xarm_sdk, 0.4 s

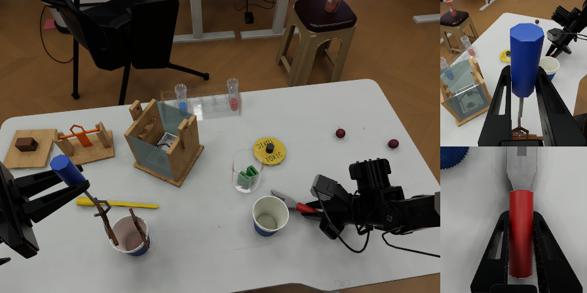R 294 -236 14, 38 53 -76, 81 -59 0, 20. L 268 165 355, 42 -90 -14, -91 -42 -4, 20. Camera 74 13 688, 54 -9 -84, -16 -99 0
right.set_servo_cartesian([294.0, -235.8, 13.7, 179.9, -40.9, 54.1])
right.set_gripper_position(179)
left.set_servo_cartesian([268.4, 165.2, 354.5, -164.5, -81.7, -80.4])
left.set_gripper_position(180)

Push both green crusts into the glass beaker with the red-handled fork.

right.set_servo_cartesian([296.4, -235.8, 16.4, 179.4, -41.3, 54.5])
right.set_gripper_position(0)
left.set_servo_cartesian([270.3, 176.9, 332.7, -171.1, -82.9, -75.4])
left.set_gripper_position(0)
